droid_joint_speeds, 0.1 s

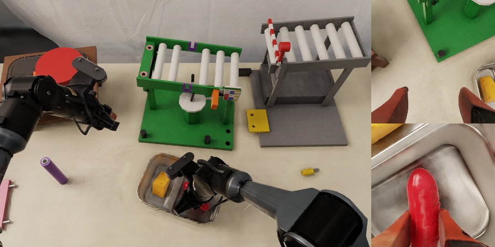R joints 46 110 -61 1 36 4, 259 -44 31, 13 10 -99, 63 -77 0, 26. L joints -7 95 -86 -14 62 27, 390 177 246, 39 -26 -88, -55 -83 0, 49. Camera -2 -8 849, 51 -1 -86, -2 -100 0

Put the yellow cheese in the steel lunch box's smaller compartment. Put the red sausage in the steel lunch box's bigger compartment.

[0.01, 0.01, 0.00, 0.00, -0.01, 0.01, 1.00, 0.00, 0.00, 0.00, 0.00, 0.00, 0.00, 0.52]
